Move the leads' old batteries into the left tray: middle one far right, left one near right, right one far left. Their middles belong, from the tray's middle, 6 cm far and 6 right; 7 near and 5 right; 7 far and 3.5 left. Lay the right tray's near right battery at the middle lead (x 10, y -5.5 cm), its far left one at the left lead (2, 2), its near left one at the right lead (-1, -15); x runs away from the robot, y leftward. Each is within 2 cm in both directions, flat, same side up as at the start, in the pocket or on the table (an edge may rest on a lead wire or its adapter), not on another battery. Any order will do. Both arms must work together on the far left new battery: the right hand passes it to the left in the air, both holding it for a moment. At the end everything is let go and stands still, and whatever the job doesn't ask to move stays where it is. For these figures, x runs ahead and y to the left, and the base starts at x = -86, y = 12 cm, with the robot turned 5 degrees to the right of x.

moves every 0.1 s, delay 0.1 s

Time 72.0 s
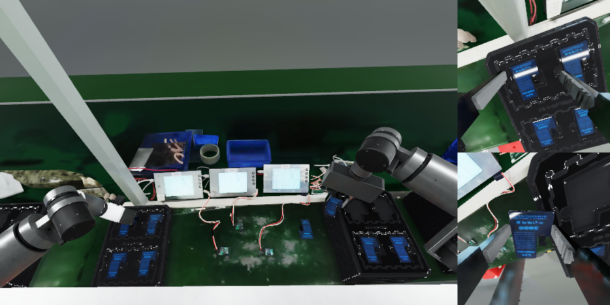C552 R586674332494600492590502456050e628604286 L409684326507596526596500471067e366625257 E500552

R442508493498509501490e470496515
R440507491498509500490e466495515
R440506488498510500490e465494514
R442506486499511500490e465492512
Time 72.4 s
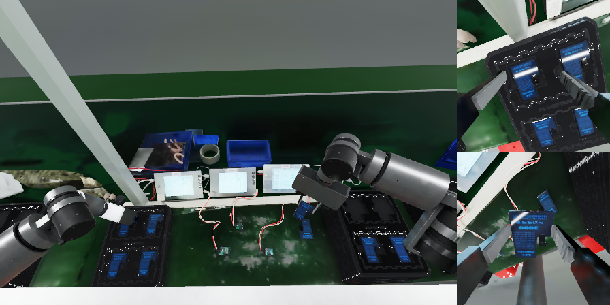C552 R561677328492599490582501442050e614602292 L409684326507596526596500471067e366625257 E500552

R445506485499512499490e464491510
R448505484499512498490e463490509
R452504484500511498490e463489507
R456504485501511498490e466489504
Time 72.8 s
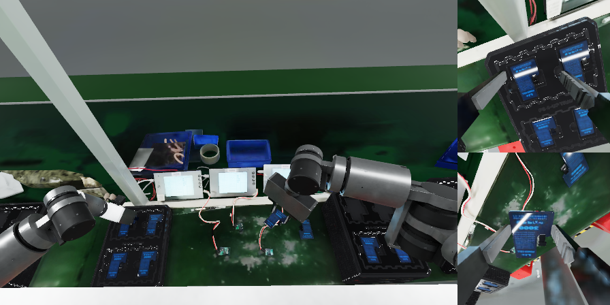C552 R538679322492599490569499428050e599598296 L409684326507596526596500471067e366625257 E500552

R461504485501511498490e467490503
R466503486501511498490e470490501
R470503488502510498490e473490500
R475503491502509499490e476491499
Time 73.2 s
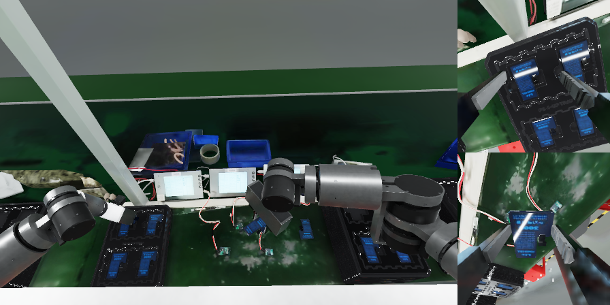C552 R522681315494600493555498417050e586594297 L409684326507596526596500471067e366625257 E500552

R480502493502508499490e480493498
R484502494502506499490e484494498
R488502495502504499490e488496498
R494501498501503500490e493498499
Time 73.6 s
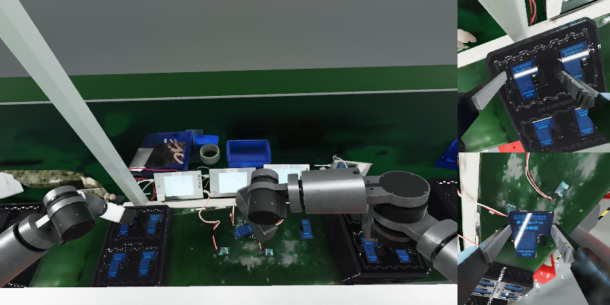C552 R515682312495600497545499411050e578590297 L409684326507596526596500471067e366625257 E500552

R498500499e498499500
hold
hold
hold
